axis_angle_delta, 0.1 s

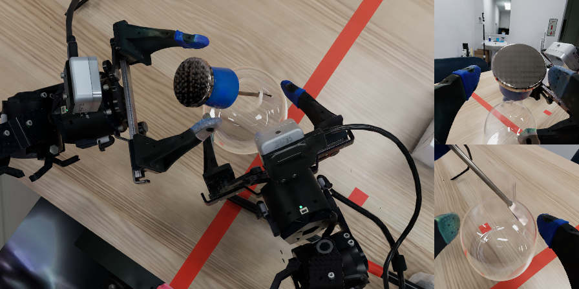R 296 46 86, 52 82 -25, 84 -53 -1, 83. L 274 79 173, 66 -68 32, -73 -68 6, 75. Camera 139 -23 818, 14 9 -99, 56 -83 0

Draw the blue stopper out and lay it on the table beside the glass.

right position: -0.1 -0.1 -0.2; rotation: -0.59 0.32 -0.74 0.1; gripper: 4.2
left position: -0.1 -0.3 -0.1; rotation: -0.12 0.20 -0.97 0.6; gripper: 7.6
